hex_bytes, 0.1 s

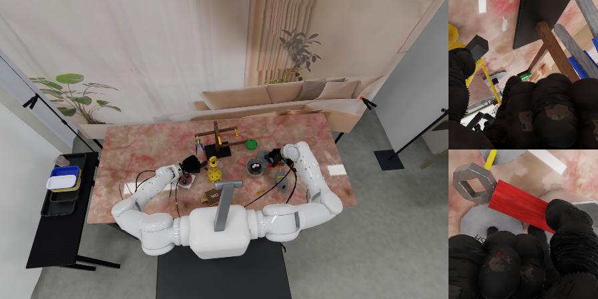R 261 1294 651, -43 77 -47, 17 -44 -88, 16, tips 17 -129 196, 10 -162 195, 8 -122 129, 21 -120 123, 32 -118 111. L -165 1319 662, 50 85 13, 61 -46 65, 46, tips -16 113 192, -14 174 194, -1 122 125, 9 123 120, 18 125 101. Camera 1426, -1 86 51, 100 2 0

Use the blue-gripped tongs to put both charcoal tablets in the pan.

800800800800800800FFF80080080080080080080080080080080080080080080082181E7D98228CE8826B17ED7EF8047F2814806800800800800800800800800800
